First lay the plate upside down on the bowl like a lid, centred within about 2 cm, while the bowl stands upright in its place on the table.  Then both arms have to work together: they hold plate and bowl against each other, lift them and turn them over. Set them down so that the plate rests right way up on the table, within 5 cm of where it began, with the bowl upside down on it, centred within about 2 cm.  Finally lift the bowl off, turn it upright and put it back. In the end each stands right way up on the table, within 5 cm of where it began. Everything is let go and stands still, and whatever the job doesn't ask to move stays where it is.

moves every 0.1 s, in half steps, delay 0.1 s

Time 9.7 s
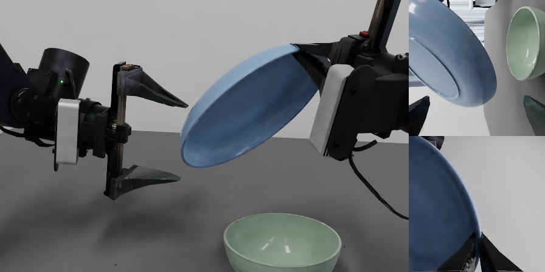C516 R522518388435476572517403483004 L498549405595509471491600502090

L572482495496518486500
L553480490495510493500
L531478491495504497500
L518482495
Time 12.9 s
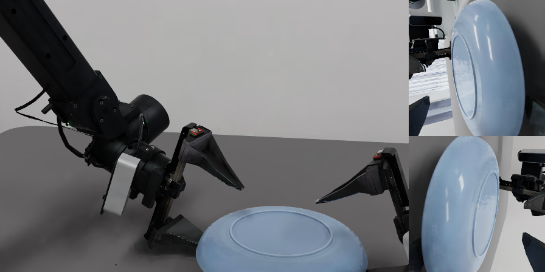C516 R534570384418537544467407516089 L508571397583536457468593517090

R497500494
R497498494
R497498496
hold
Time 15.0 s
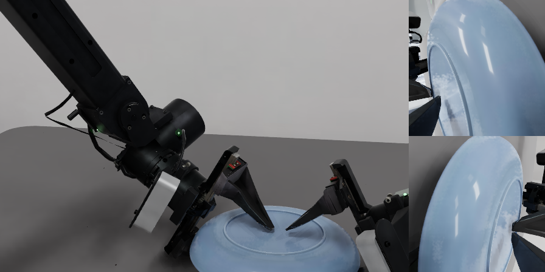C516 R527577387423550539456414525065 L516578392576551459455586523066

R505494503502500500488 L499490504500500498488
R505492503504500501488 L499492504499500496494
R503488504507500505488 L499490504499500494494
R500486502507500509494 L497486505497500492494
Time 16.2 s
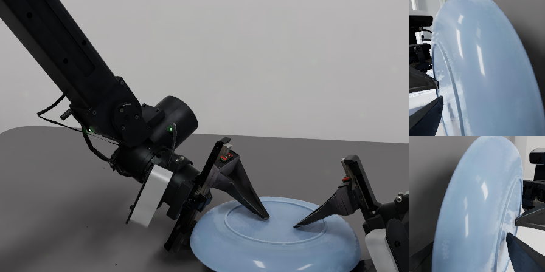C516 R528575387420544542462410522057 L515575393579544458461590520063

R498492502 L500494502
R498494502 L500496500
R498496502502500502504
hold
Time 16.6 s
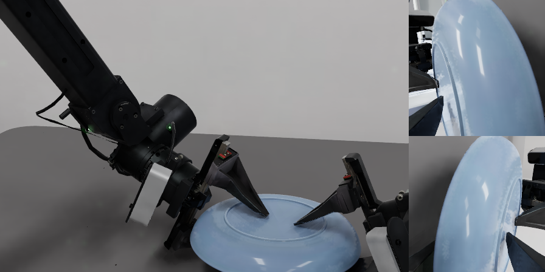C516 R528574387420543542462410521057 L515574393580544458461590520063

hold
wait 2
R500496500 L500496498
R500492500 L500492498
R500484500503500506500 L498484498497502494500
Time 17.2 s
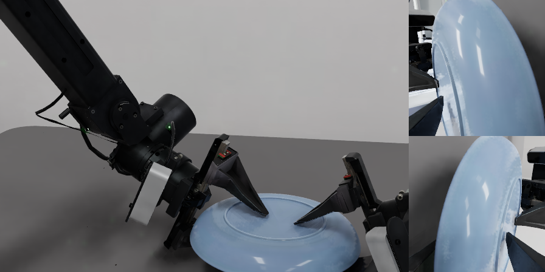C516 R528574387420543542463410521057 L515574393580544458461590520063

R502478498503500510500 L496478501495502491500
R502468502508498515500 L495468505492500485500
R503464506509498519500 L491464509489498481500
R501458510511496521504 L488458516489498477504
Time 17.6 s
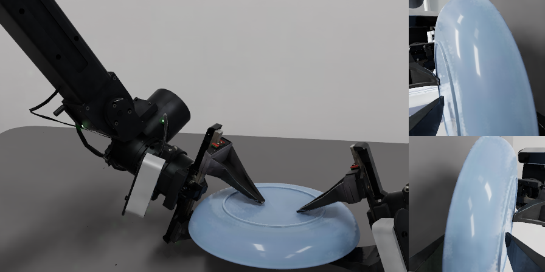C516 R528568388416534543470406516054 L514569394583535457469594516061

R500456514511496523500 L487454520488496475500
R499456520506498527504 L484448527484494476500
R498454527500498530500 L482446531478494477500
R494454531487498532500 L483446535468492487504
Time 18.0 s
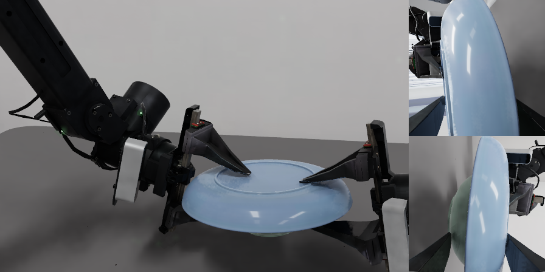C516 R528559392410515542489401511051 L510559399589516457483599501058

R493454535475496536500 L481450537459490494500
R490460542455496537504 L482458541444488506504
R488464544443496537500 L480462543435488514500
R487476548425498537500 L480470545425486525500
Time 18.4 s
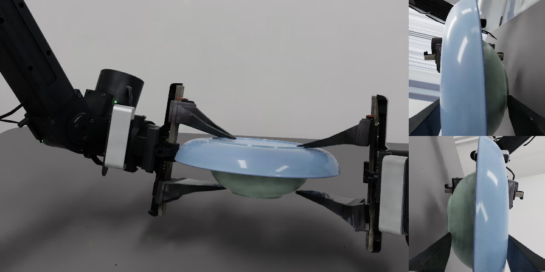C516 R526552398407505536508406533051 L507553405591505458482594472058

R486480553414496537500 L481478549416486533500
R486492559400498535500 L484490555405484538500
R487500561392498536500 L482496555397484540500
R484510559382498536500 L482506553389484543500
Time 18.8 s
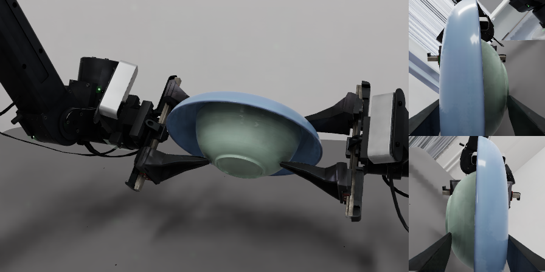C516 R522550407404502527521441578051 L503549413592502462468559426058

R484510559378498536500 L482506553385484541500
R484508559378498534500 L482504553383486540500
R484508559375498533500 L481504551380486536500
R486506555377498530500 L483502549380486534500
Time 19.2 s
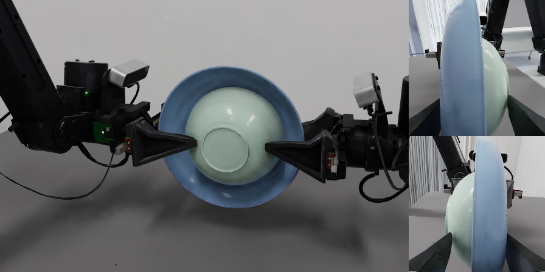C516 R518551417402500520520515597050 L499551421594500467467486407058

R486504553379500530500 L483500547381486532500
R487502550385502527500 L484496545387486529500
R487502548390502524500 L484496545393484526500
R489500546400504521500 L488496542404484520500
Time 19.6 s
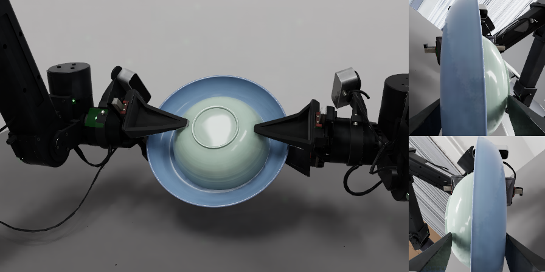C516 R515552423401499513507577563050 L495552426596498471480423439058

R491500548406508518500 L490498544410482517500
R495500545419510516500 L494496541423482515500
R494500541429510514500 L494496539433484512500
R495500537445510512500 L497498533449486508500
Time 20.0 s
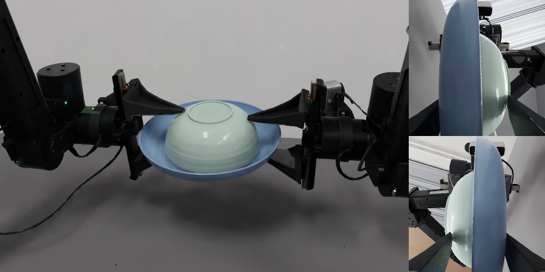C516 R513553428401498512500599516050 L493552431597497477493402484057

R497498533459510510500 L498498529462488506500
R500498526475510506500 L499498522478490503500
R499500522486512504500 L501498518490492499500
R501500520494512503500 L502496514498492498500
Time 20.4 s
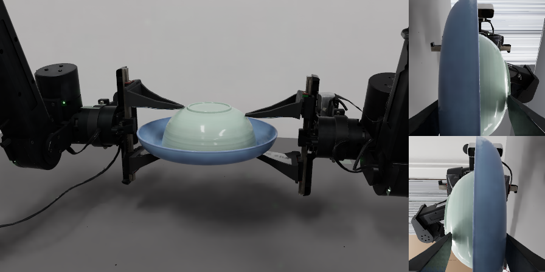C516 R513553430401498512498600498050 L492552432598497480497400502057

R501498518499512504500 L502496514502492498500
R501498518501512504500 L502496514504492497500
R501498518501512504500 L502496514504492497500
R500498516500510502500 L502496512504492497500
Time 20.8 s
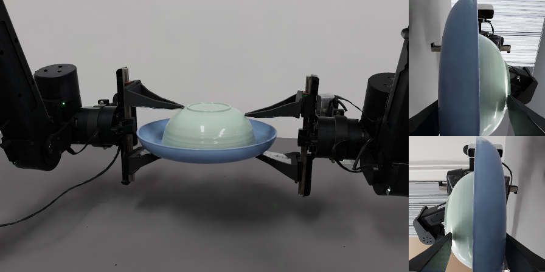C516 R513553430401498514497600497050 L492552433598496481497400503057

R499500510500506502504 L503496508504494499500
R499500504 L503498504
hold
hold
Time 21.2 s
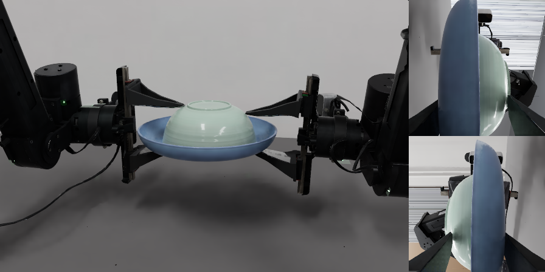C516 R513552432401497517496600498049 L492552434598496483497400502057

hold
R500498500500500500514 L502496500500500500514
R500494500500500500511 L502494500500500500508
R500490500499498496514 L500492498500502502509
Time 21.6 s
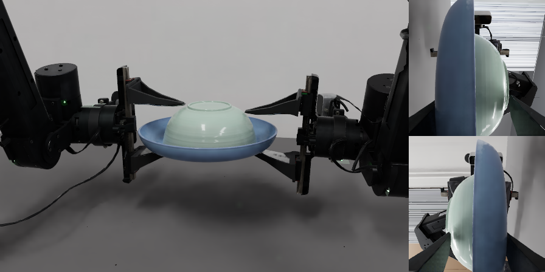C516 R512552432401497517496600497060 L493552434599496484496400502067

R502488502499500492507 L496492501
R501494504498500486511 L496496503501502506508
R501504506497498482507 L497502505499502510506
R499514510497498478511 L495508509500502512508
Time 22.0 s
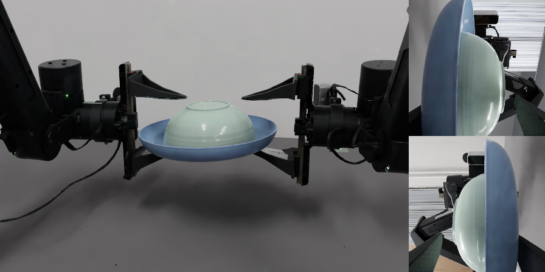C516 R511550433401504516503600496072 L493550435599499484500400501075

R499520510497498478508 L495516509500500514505
R498528510496498474511 L494524511500500514508
R499532508496498470507 L494526511502502514505
R501536508495498466507 L496532513503502518505
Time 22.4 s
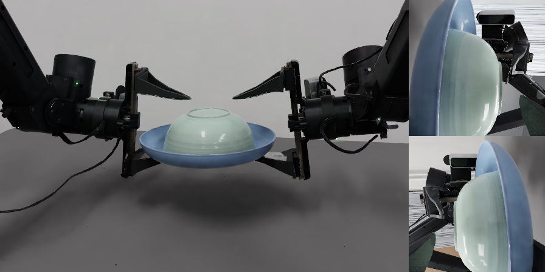C516 R510554437404523516522597493086 L494555438598510486510401499084

R503542508494496462500 L496538511503502520500
R505550509493496465500 L498548510502502528500
R505552507493496467500 L499554508501502532500
R505550509494498475500 L501556506501502534500
